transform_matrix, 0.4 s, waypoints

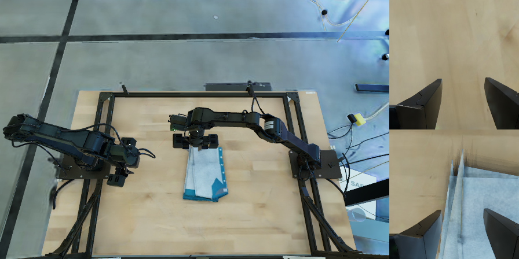R 54 30 58, -18 8 -98, 2 -100 -8, 38. L -38 279 113, -6 -31 -95, -98 18 0, 39. Camera -298 38 1049, 41 -1 -91, -1 -100 1
right matrix: 0.983 0.020 -0.180 0.054 0.035 -0.996 0.079 0.030 -0.178 -0.084 -0.980 0.058; gripper: 0.038
left matrix: -0.170 -0.984 -0.056 -0.038 -0.935 0.179 -0.306 0.279 0.311 0.000 -0.950 0.113; gripper: 0.039

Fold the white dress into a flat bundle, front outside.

right matrix: 0.982 0.019 -0.189 0.054 0.033 -0.997 0.070 0.031 -0.187 -0.075 -0.980 0.035
left matrix: -0.169 -0.984 -0.055 -0.038 -0.936 0.178 -0.304 0.279 0.309 0.000 -0.951 0.113; gripper: 0.038
